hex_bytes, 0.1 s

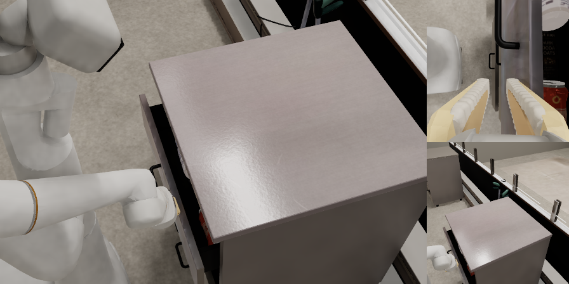R -126 1170 700, 5 90 44, 93 -20 31, 21. Camera 1018, 0 78 62, 100 0 0

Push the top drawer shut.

7FF81C8027F1800801DFE
